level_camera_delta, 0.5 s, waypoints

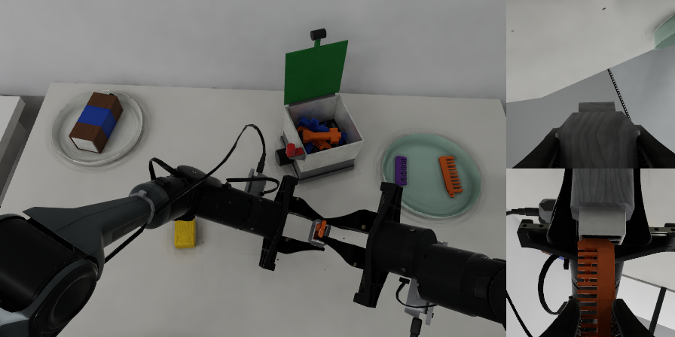R 101 491 193, -67 59 45, -27 36 -89, 20. L 102 597 231, 91 40 -13, 28 -35 90, 39. Camera 688, 0 86 51, 100 0 0

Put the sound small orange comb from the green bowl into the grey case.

R502505497498500499480 L500499500500501499461
